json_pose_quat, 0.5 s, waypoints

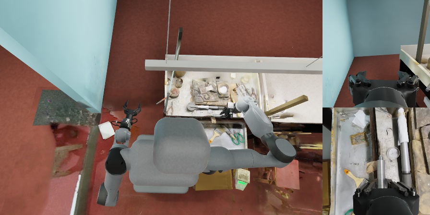R 356 -456 22, 0 19 -98, 100 -5 -1, 22. L 417 221 147, 95 -13 -27, -14 -99 -2, 89. Camera -19 17 1312, 32 0 -95, 2 -100 1
{"right": {"position": [0.356, -0.456, 0.022], "rotation": [0.070, -0.721, -0.686, -0.066], "gripper": 0.022}, "left": {"position": [0.417, 0.221, 0.147], "rotation": [0.036, 0.794, -0.060, 0.604], "gripper": 0.089}}

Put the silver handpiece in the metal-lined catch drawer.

{"right": {"position": [0.275, -0.418, 0.042], "rotation": [0.066, -0.721, -0.686, -0.070], "gripper": 0.000}}
